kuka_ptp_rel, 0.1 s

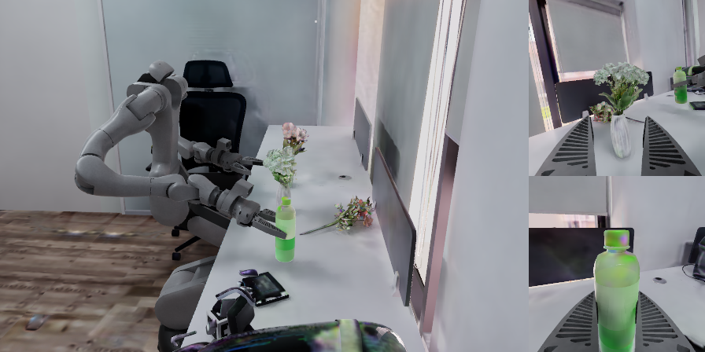R joints -134 -55 16 -133 58 -1 -43, 513 -444 150, 92 -29 -26, -30 -95 -1, 66. L joints 146 32 -1 -133 -8 -23 -7, 348 89 165, 84 -54 -2, -54 -83 -14, 88. Camera 590 -1761 809, -10 93 -34, 99 11 0

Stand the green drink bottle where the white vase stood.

R: PTP_REL {A1 6.10, A2 -1.81, A3 -4.59, A4 1.71, A5 0.95, A6 -1.32, A7 0.07}
R: GRIP(58.4)
L: GRIP(90.4)
